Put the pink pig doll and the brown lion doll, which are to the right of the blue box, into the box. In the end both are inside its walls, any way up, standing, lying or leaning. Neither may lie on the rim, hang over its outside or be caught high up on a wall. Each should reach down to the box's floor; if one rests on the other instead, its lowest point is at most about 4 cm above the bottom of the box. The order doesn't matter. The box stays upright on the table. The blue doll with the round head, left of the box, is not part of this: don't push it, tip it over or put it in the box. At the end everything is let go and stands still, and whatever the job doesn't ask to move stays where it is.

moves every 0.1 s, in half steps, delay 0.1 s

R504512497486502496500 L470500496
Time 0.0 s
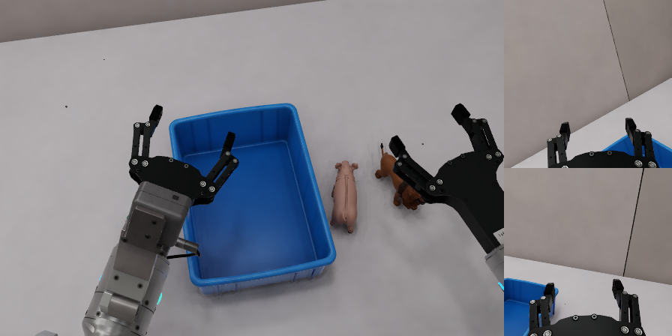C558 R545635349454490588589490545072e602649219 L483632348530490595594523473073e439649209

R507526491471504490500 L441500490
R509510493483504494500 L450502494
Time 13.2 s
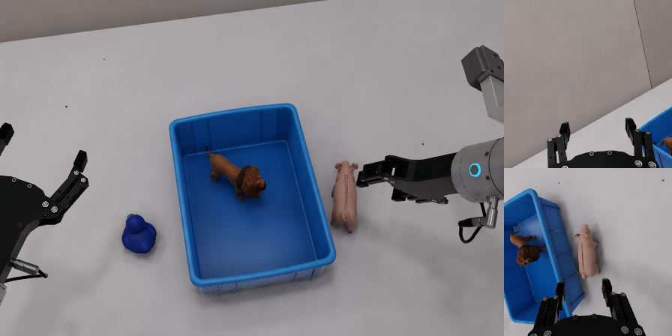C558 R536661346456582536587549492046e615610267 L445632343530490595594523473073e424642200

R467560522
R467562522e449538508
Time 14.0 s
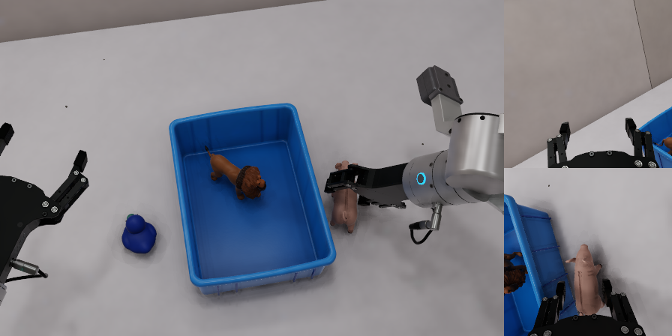C558 R529678352456583535587549492046e602617270 L445632343530490595594523473073e424642200

R494502501500498502460
R496498501502500502468
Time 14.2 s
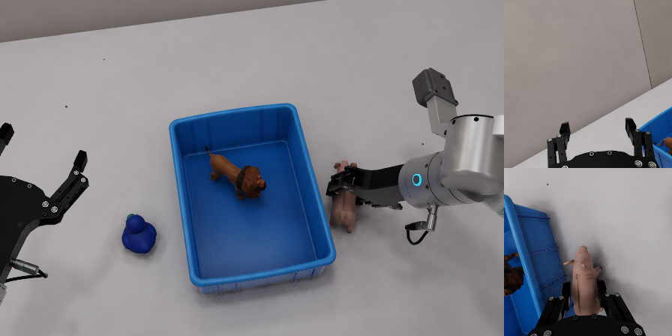C558 R528679352456583535587549492031e601618270 L445632343530490595594523473073e424642200

R496498501502500502471
R496480499500498502471
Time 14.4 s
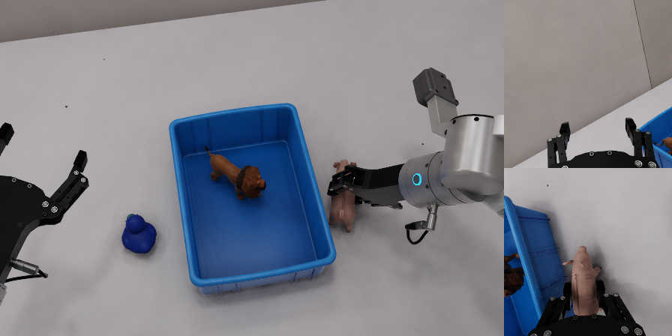C558 R528679353456583535586550492030e601618270 L445632343530490595594523473073e424642200

R496460499500498502471
R499428504e502496502
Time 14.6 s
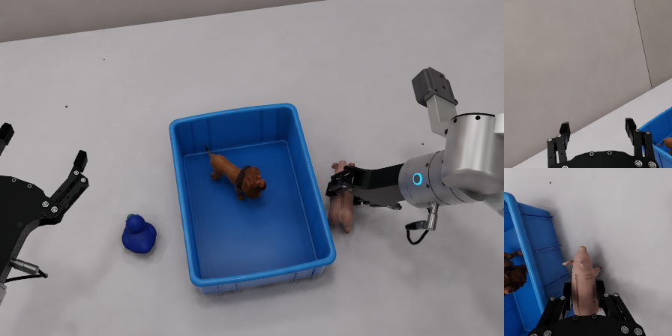C558 R528677352455583534586550492030e602617270 L445632343530490595594523473073e424642200

R501406504e502494502
R496400503
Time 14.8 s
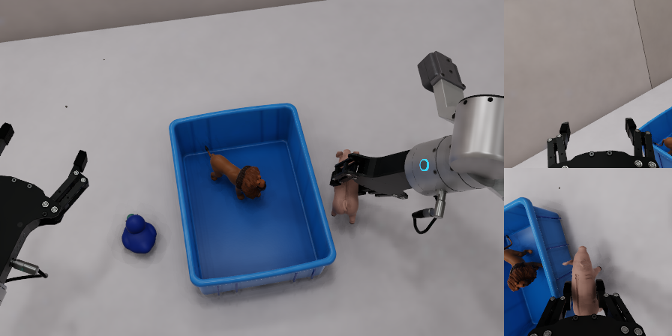C558 R528669352456583534587550492030e602616271 L445632343530490595594523473073e424642200

R496402503
R499440506
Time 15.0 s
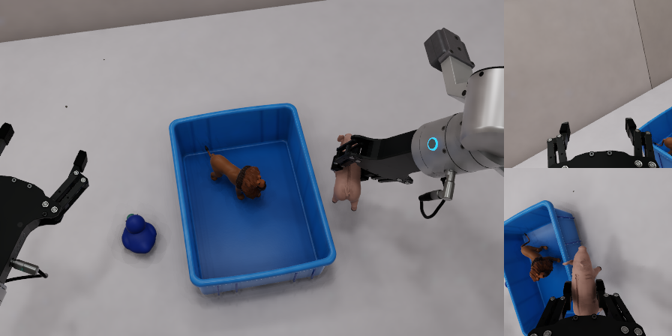C558 R528660352455583534586550492030e602615272 L445632343530490595594523473073e424642200

R501478506e496502501
R502498500e494508497
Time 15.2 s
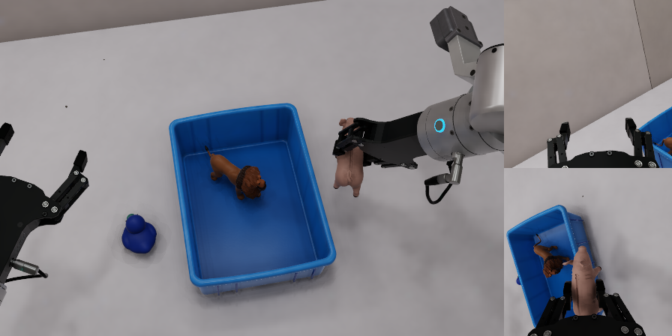C558 R528654353455582535586551493030e602613272 L445632343530490595594523473073e424642200

hold
hold
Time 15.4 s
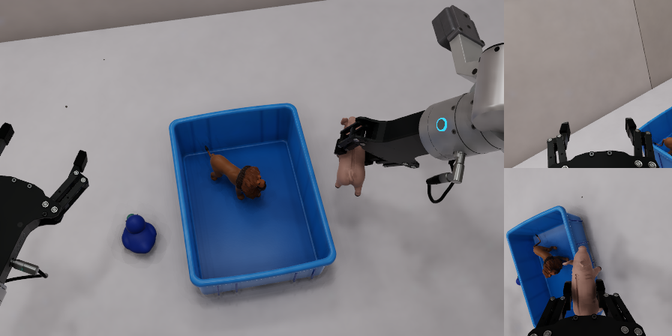C558 R528654353455582535586551492030e602614272 L445632343530490595594523473073e424642200

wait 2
R471500488500494498490
R444500477500486498490
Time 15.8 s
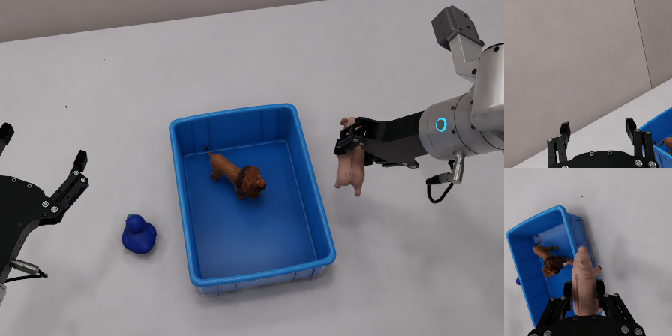C558 R527654352455582534586550493030e601614272 L445632343530490595594523473073e424642200

R444498479500486500490
R448498481502488500490
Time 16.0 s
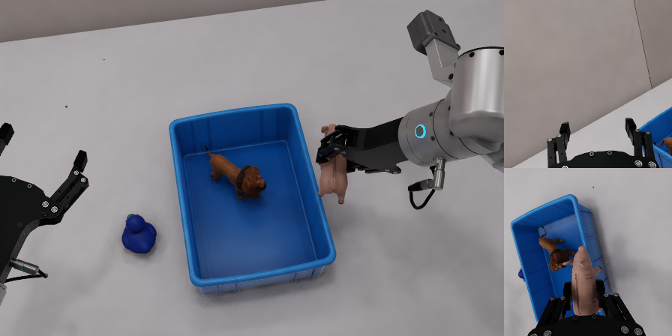C558 R521655350453582532587550497030e599615273 L445632343530490595594523473073e424642200

R442500479500488500490
R431498471500486502490e457514505
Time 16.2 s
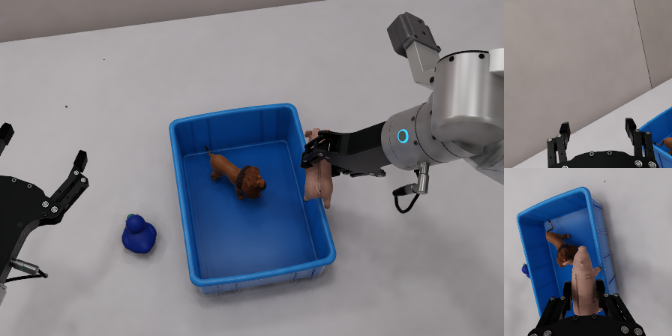C558 R516655348452582530587550501030e596615274 L445632343530490595594523473073e424642200

R433504473500486500490e455516502
R433512473500486500490
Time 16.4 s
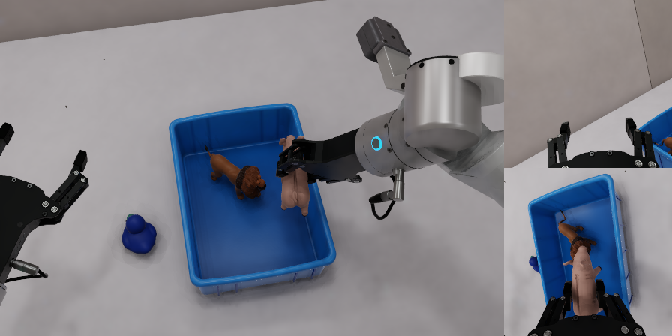C558 R509654345451582528586550506030e592616275 L445632343530490595594523473073e424642200

R437514474500486500490
R442530477500486502490
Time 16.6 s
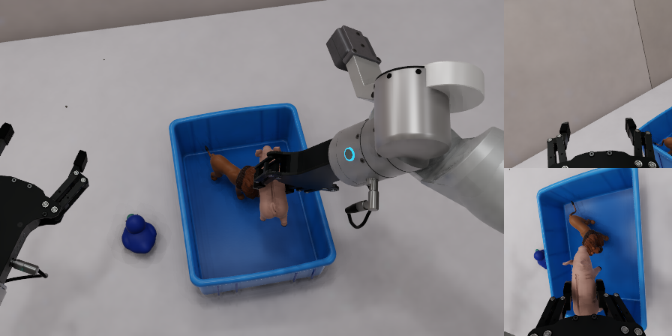C558 R502656342450583526586549510030e587617275 L445632343530490595594523473073e424642200

R450548482500486502490
R460556481498486502490
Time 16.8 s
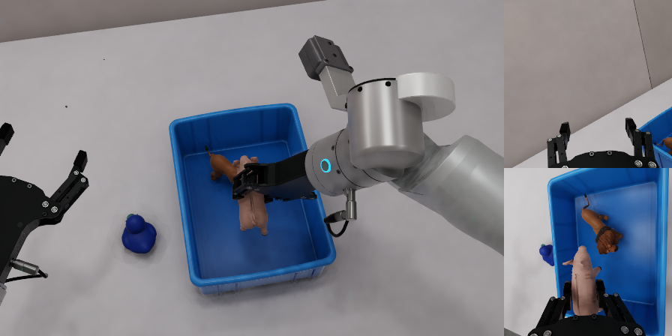C558 R497659340448582524586550515030e584618275 L445632343530490595594523473073e424642200

R473560487498486502490
R487564492498488500490
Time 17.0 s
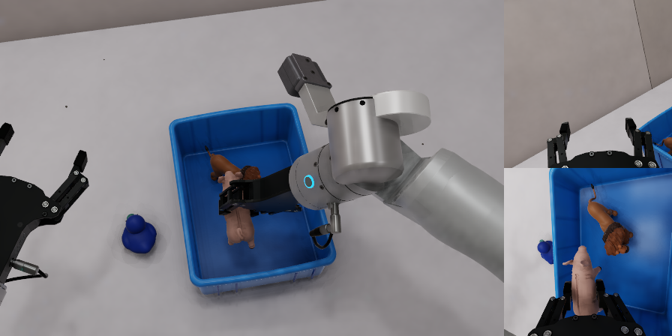C558 R493665339447582521584550520030e582619275 L445632343530490595594523473073e424642200

R497556496498494500490
R497544496
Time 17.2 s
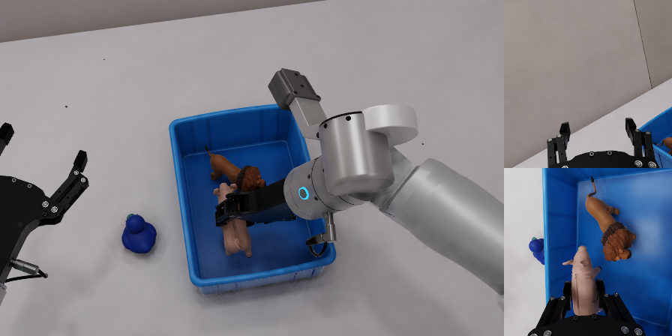C558 R492671338446582519584549522030e580620274 L445632343530490595594523473073e424642200

R498532498
R496524498
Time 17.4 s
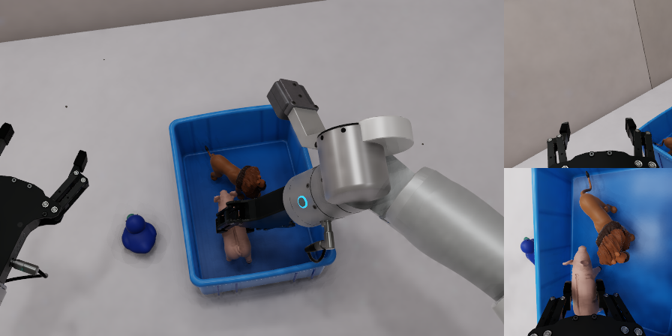C558 R492675338446582518584549523030e580620274 L445632343530490595594523473073e424642200

R496512498498500502523
R498504498498500502523
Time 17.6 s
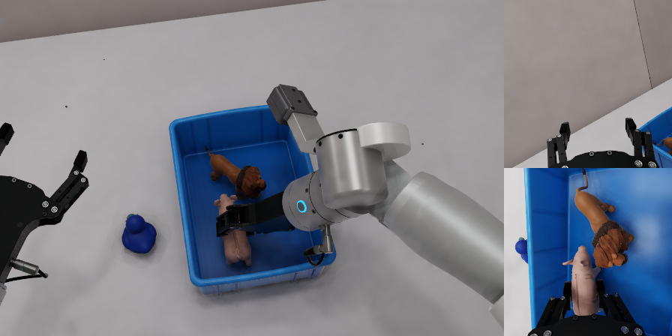C558 R492677338447582518584549523031e579621273 L445632343530490595594523473073e424642200

R498500498500500502519
hold
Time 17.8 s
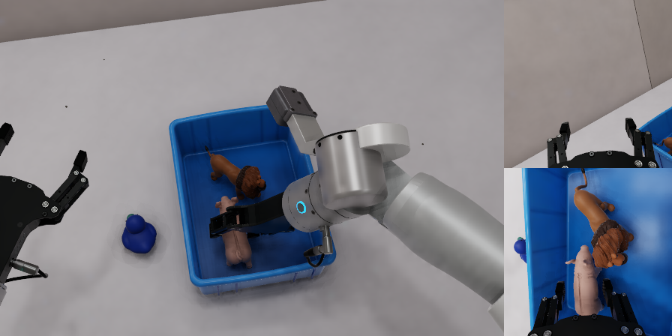C558 R492677338446582518584550522049e579621273 L445632343530490595594523473073e424642200

R498480500
R500458502
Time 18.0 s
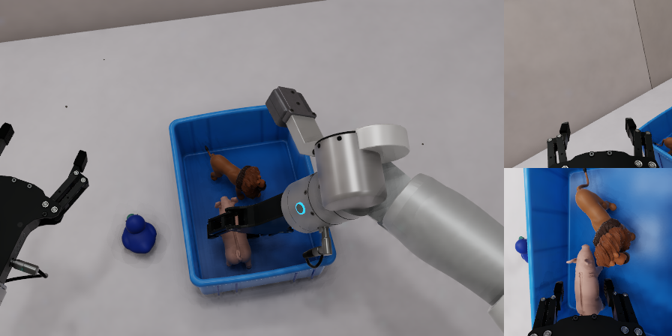C558 R492676338446582518584550522051e579621273 L445632343530490595594523473073e424642200

R504426502500500500522
R508406503500500500522
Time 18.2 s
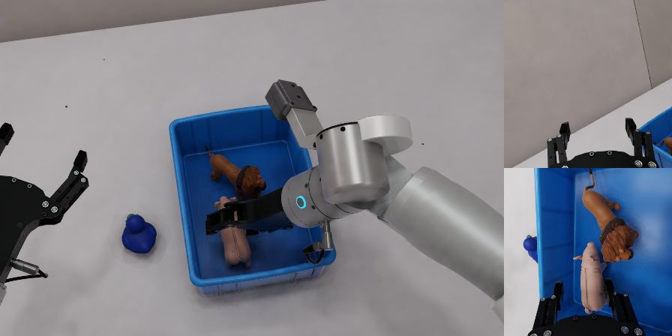C558 R492672337446582517584550522055e580620274 L445632343530490595594523473073e424642200

R518400502504500501513
R529404498
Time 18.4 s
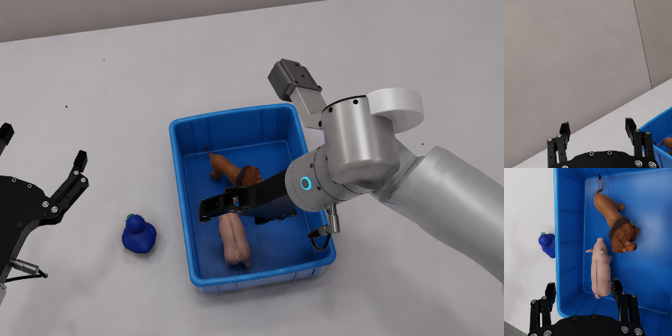C558 R493662337446582517584550522071e582618275 L445632343530490595594523473073e424642200

R522446499
R507480505
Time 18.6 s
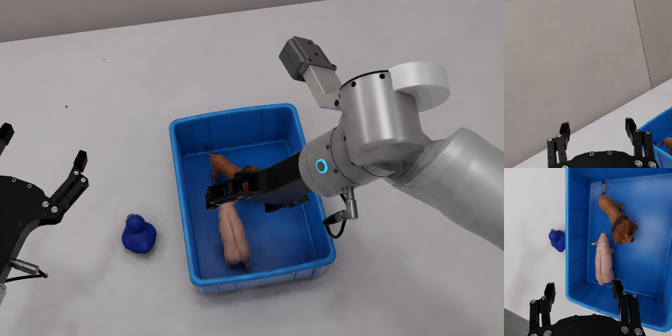C558 R495654336446582517583550522071e584616276 L445632343530490595594523473073e424642200

hold
hold
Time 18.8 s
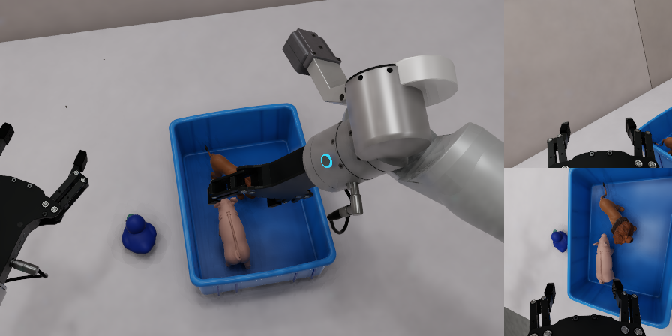C558 R495653336446582518583550523071e585615276 L445632343530490595594523473073e424642200

hold
hold
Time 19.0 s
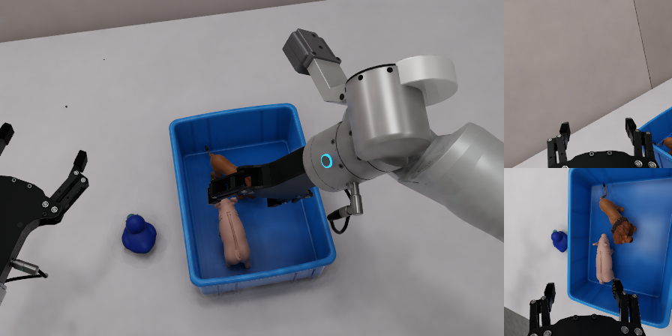C558 R496653336446582518583550523071e585615276 L445632343530490595594523473073e424642200

hold
hold
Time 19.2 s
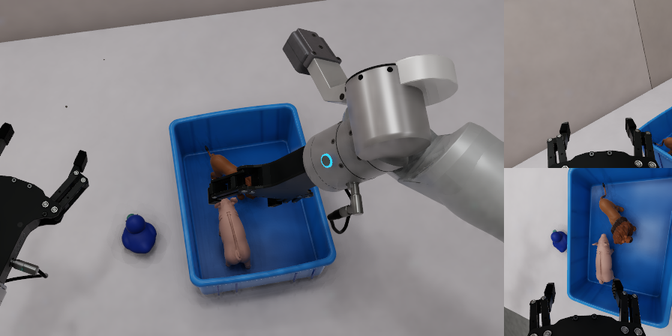C558 R496653336446582518583550523071e585615276 L445632343530490595594523473073e424642200

hold
hold
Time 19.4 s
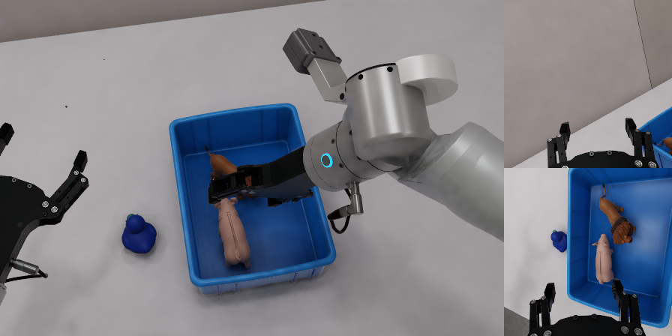C558 R496653336446582518583550523071e585615276 L445632343530490595594523473073e424642200

hold
hold
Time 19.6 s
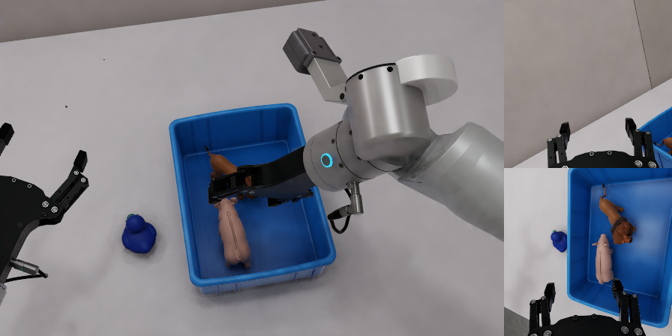C558 R496653336446582518583550523071e585615276 L445632343530490595594523473073e424642200

hold
hold
